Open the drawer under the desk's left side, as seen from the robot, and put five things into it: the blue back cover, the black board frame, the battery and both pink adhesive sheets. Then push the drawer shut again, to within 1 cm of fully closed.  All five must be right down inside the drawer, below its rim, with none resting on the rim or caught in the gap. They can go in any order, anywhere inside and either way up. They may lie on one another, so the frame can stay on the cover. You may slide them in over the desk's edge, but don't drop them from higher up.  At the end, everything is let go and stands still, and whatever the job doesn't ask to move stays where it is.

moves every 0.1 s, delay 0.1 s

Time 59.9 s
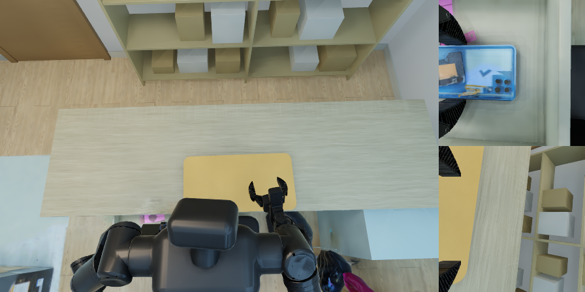C571 R548797316489555583599497516106e568729184 L427877255499600501501501400072e392747220

hold
hold
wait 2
L500500500500501500516
L500500500500501500516
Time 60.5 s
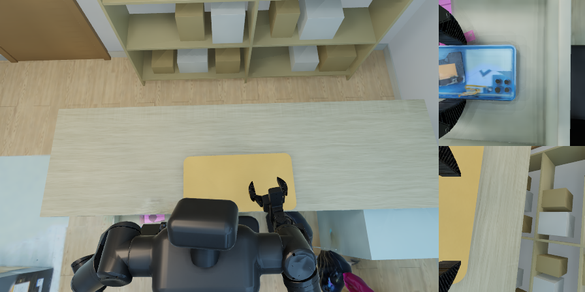C571 R548797316489555583599497516106e568729184 L428877255499600501501501400072e392747220

L499500500500500500514
L498500500500500501507
hold
hold
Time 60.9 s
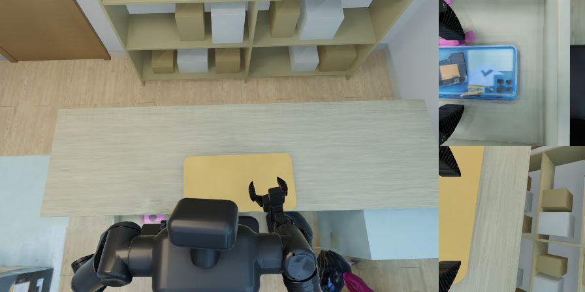C571 R548797316489555583599497516106e568729184 L428877255498600501501501400086e391747220

hold
hold
L501477500
L501454500
L501442500
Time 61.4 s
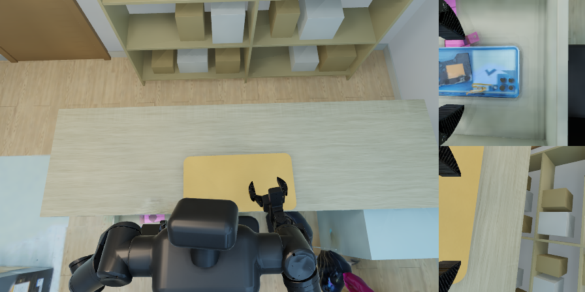C571 R548797316489555583599497516106e568729184 L427865255498600500501500400086e387742219

L501441499
L495448494503500499500
L490455489504500499500
L482468481505500499500
